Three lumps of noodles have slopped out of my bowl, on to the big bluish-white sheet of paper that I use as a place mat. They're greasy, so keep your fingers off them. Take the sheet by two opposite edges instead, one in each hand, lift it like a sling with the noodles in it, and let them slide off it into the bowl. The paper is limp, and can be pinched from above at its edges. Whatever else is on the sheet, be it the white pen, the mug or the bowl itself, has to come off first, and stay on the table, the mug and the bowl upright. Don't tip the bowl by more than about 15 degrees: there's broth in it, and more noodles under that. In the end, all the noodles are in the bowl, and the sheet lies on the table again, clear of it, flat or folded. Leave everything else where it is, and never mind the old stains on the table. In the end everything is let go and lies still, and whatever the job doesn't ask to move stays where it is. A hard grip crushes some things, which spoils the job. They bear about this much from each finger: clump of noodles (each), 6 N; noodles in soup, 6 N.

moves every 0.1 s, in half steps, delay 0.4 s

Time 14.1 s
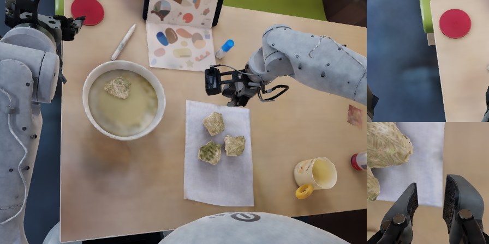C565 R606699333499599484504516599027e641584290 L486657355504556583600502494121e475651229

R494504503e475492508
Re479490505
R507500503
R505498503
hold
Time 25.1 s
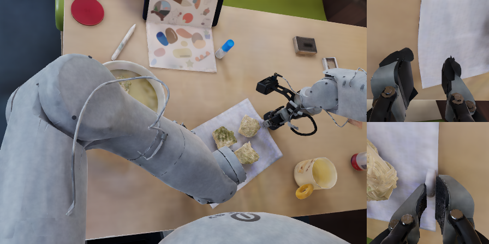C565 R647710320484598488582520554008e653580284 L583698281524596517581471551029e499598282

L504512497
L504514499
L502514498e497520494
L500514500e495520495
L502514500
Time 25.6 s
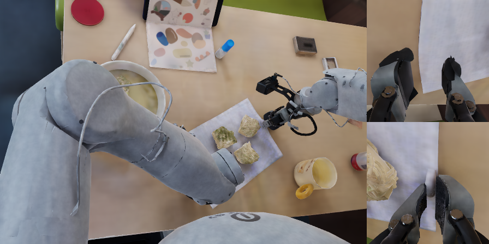C565 R647710320484598488582520554008e653580284 L584701280524596517581471551029e500601281

L502512500
L500512498
L500514498
L500514500
L500510500
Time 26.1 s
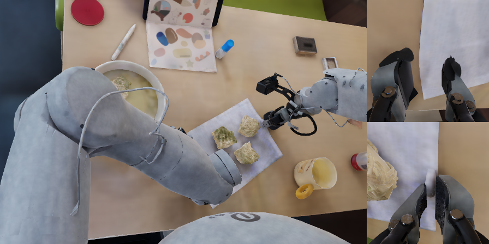C565 R647710320484598488582520554008e653580284 L584705280524596517581471551029e500604281

L500508500e493514495
L502508500e493516495
L500508498
L500506502
L500506502
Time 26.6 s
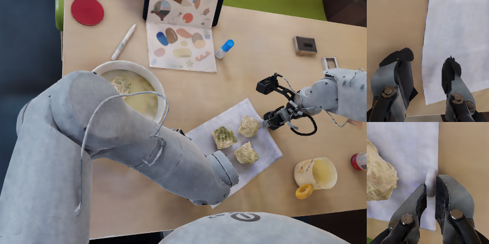C565 R647710320484598488582520554008e653580284 L584707280524596517581471550029e501606280

L500506500
L500508498
L500500500
L500500500
L500498500
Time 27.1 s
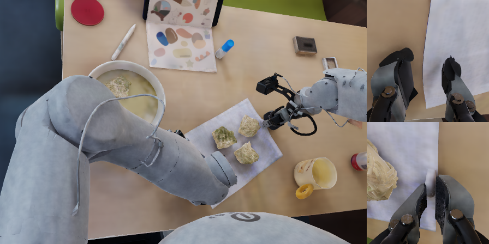C565 R647710320484598488582520554008e653580284 L584709280524596517581471551028e500608279

L498496500
hold
hold
hold
L500500502502500500472
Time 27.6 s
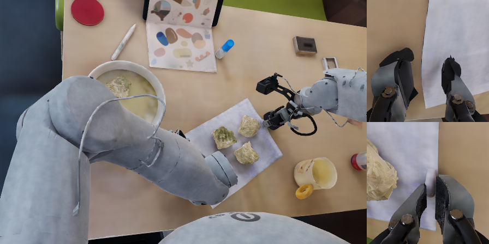C565 R647710320484598488582520554008e653580284 L585709280524596517581471551028e501608279

L500502502502500500472
L500502500500500500485
L500502500500500500493
L500502500500500500493
L500502500500500500493
R500488500 L498488498
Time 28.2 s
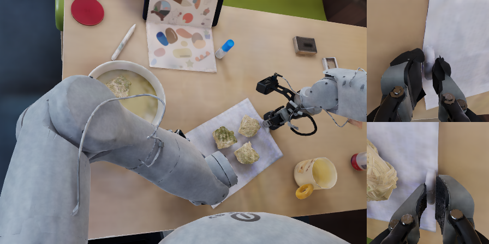C565 R647710320484598488582520554008e653580284 L584709280524596517581470551009e500607280

R500478500 L495472497502500498493
R498460498498500502492 L498452500501500496493
R497446496499500504492 L503442504501500496493
R493440497499500504492 L511438508503500495493
R491440493 L514438510e484482504
R484442490499500504492 L516440514503502495493e488484504
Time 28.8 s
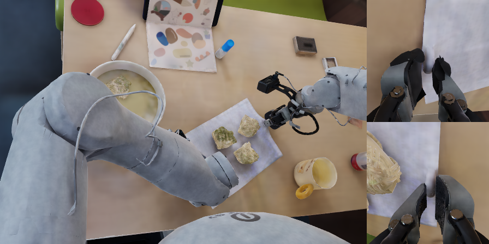C565 R646706320484598487582521554008e653576282 L584704280525595518581469551008e499605280

R480442489 L520442515
R483426492497506505492 L500426516503504495493
R487408496497512507492e529454453 L483406521505510493493
R490402501499512508492e534456446 L473398522505512493493
R484400502499512508492 L475398522503510493493
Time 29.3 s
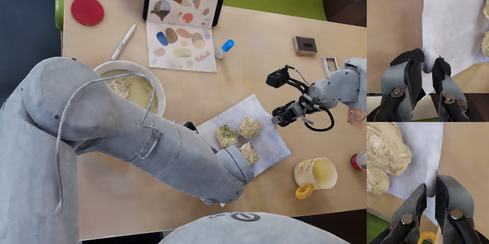C565 R643692318481597485581524554008e656565277 L587689282528594519580466550008e494598282

R484400502499510508492 L475398522503510493493e443450494
R486402502499510508492 L475398522505510493493e442448489
R494442501499506504492 L488438512503506495493
R500480502 L497476507
Re509506495
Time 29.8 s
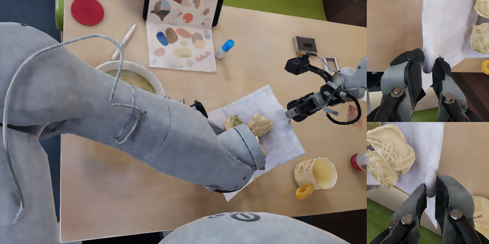C565 R639668316473595484584531545008e661555267 L582665287534592518582461541008e484586283

Re509506495
hold
hold
hold
hold
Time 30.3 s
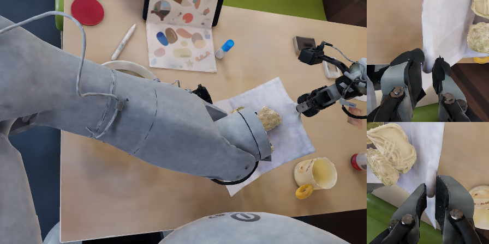C565 R638660316471594484584533542008e662551263 L580658289537591519583459539008e478581281

hold
R482500513500504502492 L480500517502502500493
R463498526500506502492 L459498535502504500493
R452498533501506504492 L445500549502504500493
R451500536501506504492 L443500549502506502493e453468481
R451500536501506504492 L441500549502506502493e459458480
R469500521 L461500536
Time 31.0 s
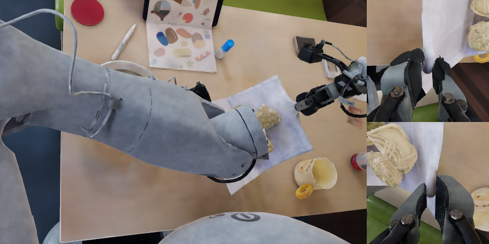C565 R635660318469594484585534540008e661552264 L576657292538591519583458536008e474580280

R469500521500502502492 L461502534500500502493
R460500528500506502492 L454500541500504500493
R449498536501506504492 L442500555502504500493e470464478
R469500521 L461502534e490460487
R469500521500502502492 L459500537505502503493
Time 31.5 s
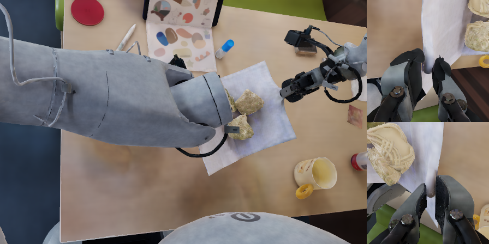C565 R625660325466593486586537536008e656553270 L565656301538591517585458531008e464574276

R458500529500506502492 L452498544504506501493
R448498534501506504492e481516523 L440498556502504500493
R469500521e492514513 L461500536
R467500521500502502492 L461502536502500500493
R456500527500506502492 L454500541502506500493e490482489
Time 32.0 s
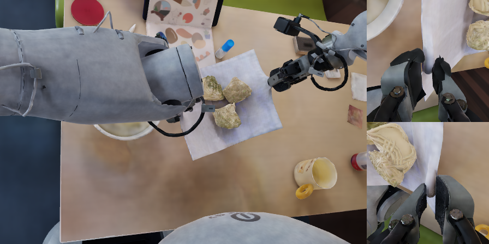C565 R614659332463592488586539532008e652555274 L554656311540590517587457526008e459569272

R446498532501506504492 L439500554502504502493e490482487
R469500521 L459500537
R469502521500502502492 L461500536502502500493
R457502527500506502492 L452500544504506499493
R444498533501506504492 L438500556504504501493
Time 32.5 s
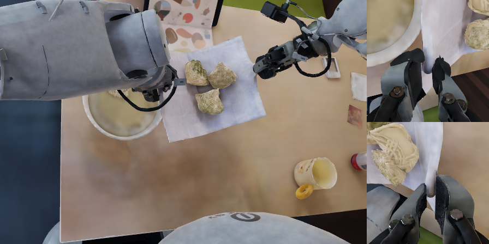C565 R604659339459591491587541528008e647558279 L543655321541590516587456521008e455567269

R465500520 L461500534
R466502519500504502492 L459500535502502502493
R457502525501506504492 L450500542502506500493
R444498531503504504492 L435500554502504500493
R465500520 L459502535
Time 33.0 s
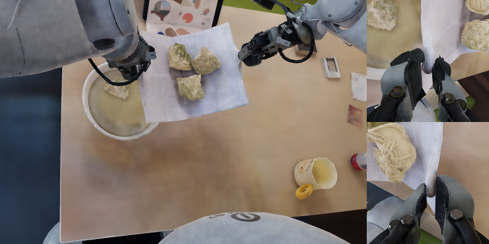C565 R594658345457590493586543525008e641560283 L533655330542589516588456518008e453566267

R458500506505504503492e499506504 L453504523507502503493e482514491
R450502502507508507492e504502499 L444504517510506502493e471514482
R443500496507506509492 L440502519510504499493
R467500495505502503492 L463502512
R470498490505502503492 L466504503504502501493
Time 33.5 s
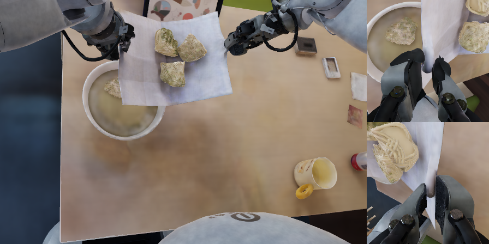C565 R585658351455589497587544522008e636562286 L522654338542589516589456511008e452566266

R468500489507504503492 L468504501507504503493
R470500486507502503492 L465504499507504503493
R478498489 L475502498506504501493
R482498491502502502492 L480502499
R483500492504502501492 L482502499504502501493
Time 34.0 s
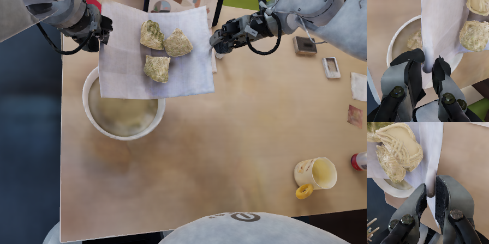C565 R575658350451587505586547521008e637562286 L512654341543588521589455505008e447568263

R485500492 L482502501
R487500494502500502492 L484502500504502499493
R485500494503502504492 L484502500e486510488
R487500494 L484502498502500502493
R493500495 L494504499
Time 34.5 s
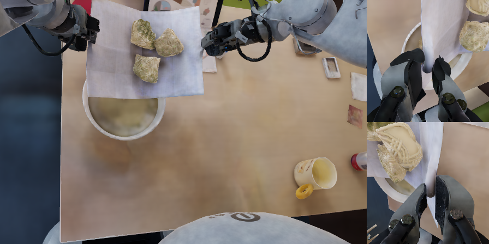C565 R570658348450586509585548521008e637560285 L507654340543587523589455501008e444568260

hold
hold
hold
hold
hold
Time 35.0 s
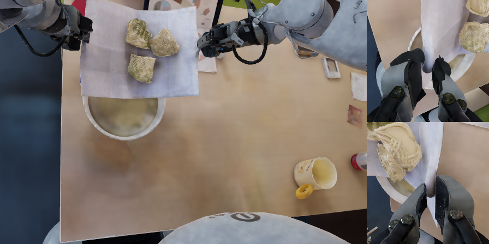C565 R568658348449585510585549521008e637559284 L505654340543587525589455500008e442569257

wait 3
R501498494509500503492 L499498494508500501493
R500496488515498504492 L500496488514500500493
R503496477519498507492 L500492476520502499493
R502494475524498511492 L498492474524502500493
R502496471524496511492 L499494470524502500493
R500498472524496509492 L501496469524500500493
R499500480515498506492 L499498478516500500493
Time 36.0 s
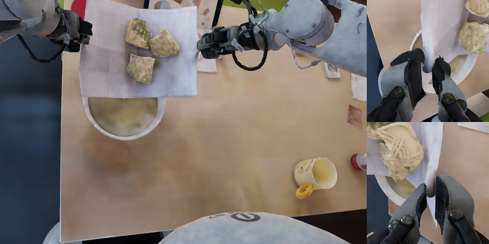C565 R567657346446582519583549527008e641558282 L504653339543584533590456495008e439569253

R498500486507498503492 L498498484508502501493
R497498494505498503492 L495494495508500501493
R495498495505498503492 L495496495506500499493
R498500498506500501492 L493498497506500499493
R496502501506500501492 L496498501506500501493
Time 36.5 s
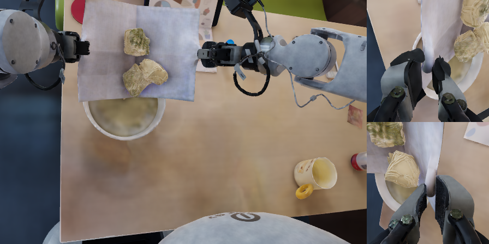C565 R567656342440574531579549537008e647556278 L504652334542577548590459487008e432571244

R500502510505498503492 L499498508506500501493
R501502518505498503492 L502498514
R506500527506498501492 L503500520504500499493
R504500530506498501492 L504498526506498499493e504512512
R502500528504498501492 L502498524506498499493e501512510
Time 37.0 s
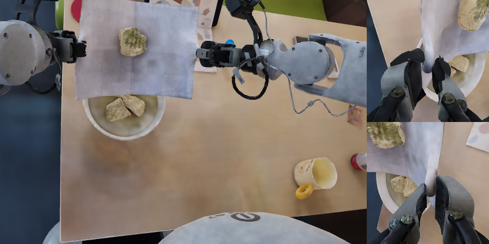C565 R565655342437570534577549541008e648557278 L503651334542574552590460485008e431572242

R500502524504496501492 L501498520506498499493
R483500509507496503492 L484498502508498501493
R469500495509494503492 L472498486508498501493
R456500478509492503492 L461500469506496501493
R453500473507494503492e493510507 L460496466508496501493
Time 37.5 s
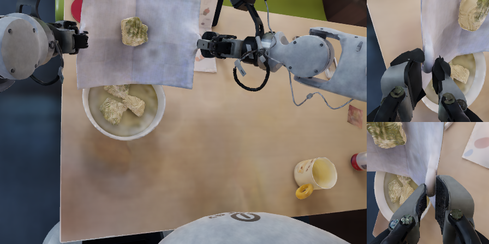C565 R566654350436567536575548545008e647559280 L503650340541571557590460484008e431573242

R453500471507494503492e493510509 L460496462508496499493
R453500471507492503492 L460496462508496499493
R465500467513492504492 L470494460512496500493
R474498463517490508492 L484494458516498502493
R488502474509494505492 L496498470510498500493
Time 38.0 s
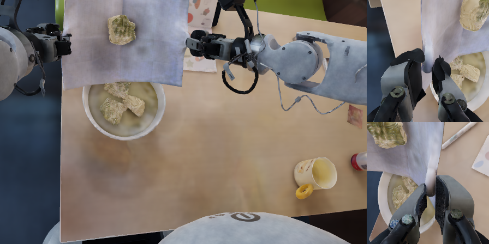C565 R556653347432562538572547551008e645560281 L493649334539567563591463483008e427576233

R501504480511496504492 L502498473512498500493
R503500481517494508492 L506496473518500501493
R504506475513494506492 L507504467516500500493
R504506483507496503492 L505504477508500501493
R504506487507496503492 L505504481506500501493
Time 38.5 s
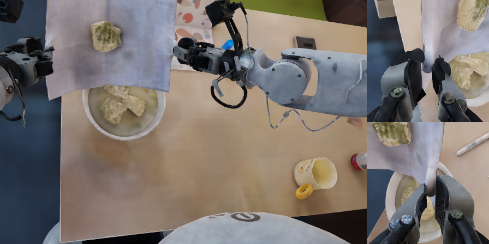C565 R550651341427554542566542562008e645561282 L488647327536558573593468480008e424580219

R504502489509498505492 L506500485510500500493
R504506485509498503492 L505504481508498501493
R502504486509496503492 L503504481508498501493
R504504487509496503492 L505502481508500501493
R504504489507496503492 L506502483506500501493
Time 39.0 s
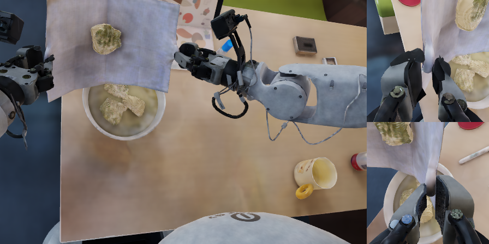C565 R551650338423545544562539569008e647563282 L489647322535550579593471477008e423583212

R503506491e510512499 L504502489
R501504496e508510499 L503502493
L501502496
L503502495
R502504498 L504502497
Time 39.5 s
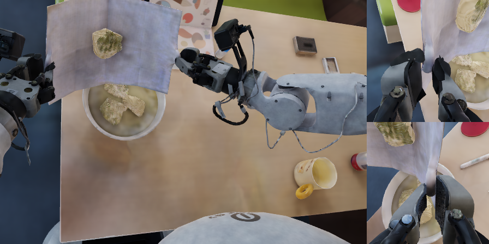C565 R551650335420540545559535573008e648564282 L490647318534545583594475476008e423584209

R502504498 L502502498
hold
hold
hold
hold
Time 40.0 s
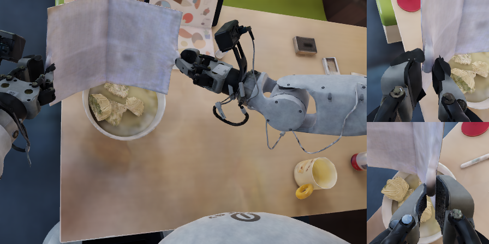C565 R551650335420540545559535573008e649565282 L490647318534545583594475476008e423584208

R499492504491502497492 L501492504491500497493
R497482509483506492492 L499482508483498496493
R493462519478508489492 L495460523477498497493
R489454522474506488492 L496454527471496496493
R490452526474506486492 L492450529471496496493
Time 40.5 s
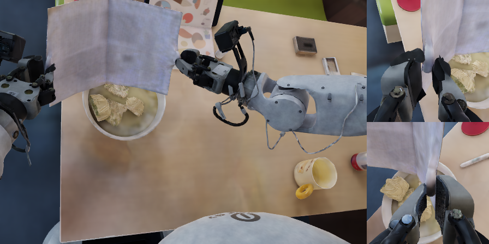C565 R552652335421543544560537571008e649564281 L490648317534548581593472477008e423583209

R491456524473508484492 L494454525471498496493
R491464497471508484492 L491462505471498498493
R492470475472506486492 L492470485469498499493
R493482453474506488492 L494482462471500496493
R495488440476506487492 L497488450475502496493
